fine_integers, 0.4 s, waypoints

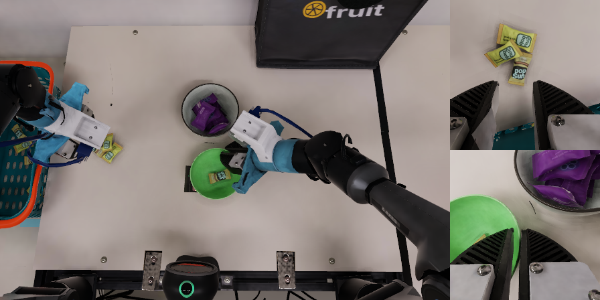R 286 -27 194, 22 64 -74, 85 -49 -17, 7. L 314 281 215, 0 0 -100, -93 36 0, 32. Camera 109 -25 847, 27 1 -96, 0 -100 -1
28638,-2720,19373,-22419,-11972,-7210,654,31372,28078,21505,-17781,25852,-29,3236

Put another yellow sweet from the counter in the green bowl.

28654,-2706,19357,-22420,-11971,-7211,0,31645,28239,15606,-16678,26559,56,3740
